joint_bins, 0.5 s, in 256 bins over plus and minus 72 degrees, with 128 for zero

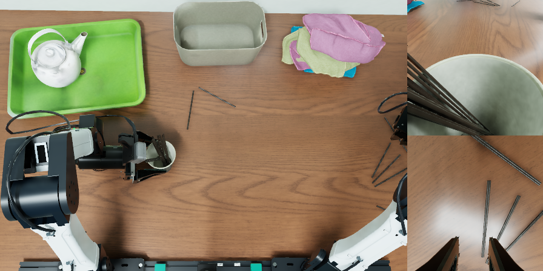R joints -36 119 96 -67 -1 -3, 321 -488 86, 2 0 -100, -55 -83 -1, 21. L joints 6 114 48 -37 76 103, 274 118 63, 6 -97 -23, -100 -6 0, 66. Camera 44 39 904, 33 -3 -94, -1 -100 3

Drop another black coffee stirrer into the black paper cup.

128 128 128 128 128 128 60 128 128 128 128 128 128 183
